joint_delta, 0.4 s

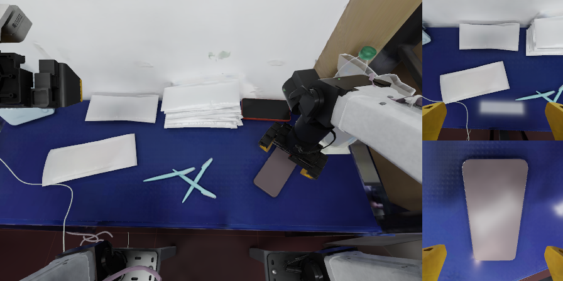R joints 10 89 61 -62 1 47, 253 -186 71, -2 -1 -100, -61 -80 2, 94. L joints 14 76 97 -84 6 11, 269 279 300, 47 1 -88, 3 -100 0, 94. Camera 63 0 544, 45 1 -89, 2 -100 -1

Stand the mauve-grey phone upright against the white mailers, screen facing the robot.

R502507482524497501500
